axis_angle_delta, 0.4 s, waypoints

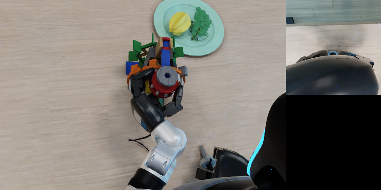R 113 -110 30, 14 3 -99, -11 99 1, 21, tips -33 71 132, -34 97 125, -59 42 53. L 296 36 178, 79 -55 25, 58 82 -3, 62, tips 29 48 120, 30 118 123, 54 44 49. Camera 6 210 728, 41 -20 -89, -6 -98 19

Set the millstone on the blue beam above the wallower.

right position: 0.3 -0.1 -0.1; rotation: -0.64 -0.73 -0.22 0.9; gripper: 0.0; thumb: 0.1 0.5 -0.1; index: 0.1 -0.3 -0.1
left position: 0.0 0.0 0.0; rotation: -0.78 0.03 0.63 0.1; gripper: 1.8; thumb: 0.0 0.0 0.0
